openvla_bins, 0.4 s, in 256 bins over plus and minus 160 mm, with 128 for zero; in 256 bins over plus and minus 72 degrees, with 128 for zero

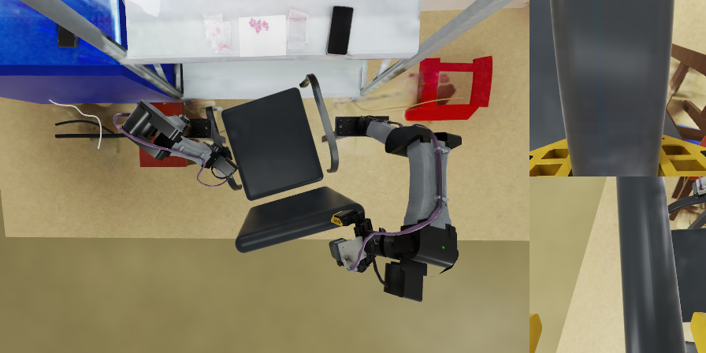R 209 173 626, -55 12 83, -25 -97 -3, 93. L -190 -92 1015, 2 -8 100, -96 29 4, 31. Camera 866, -4 8 -100

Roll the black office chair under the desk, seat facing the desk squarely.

128 128 128 128 128 128 255 128 120 126 128 128 129 0
